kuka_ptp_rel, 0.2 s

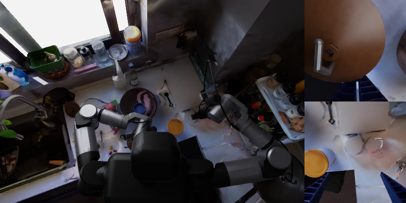R joints -45 -98 28 -126 -94 78 -58, 329 -309 233, 25 7 -97, 26 -96 0, 102. L joints -79 36 -77 -123 71 85 -113, 218 12 86, 0 1 -100, 99 11 0, 6. Camera 31 -7 1263, 34 -1 -94, 0 -100 2

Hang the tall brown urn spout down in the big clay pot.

R: PTP_REL {A1 -2.30, A2 3.22, A3 -0.50, A4 6.05, A5 -4.94, A6 2.98, A7 -1.42}
R: GRIP(94.0)
L: PTP_REL {A1 -1.46, A2 0.63, A3 1.99, A4 -1.24, A5 2.43, A6 1.32, A7 -0.55}
L: GRIP(0.0)
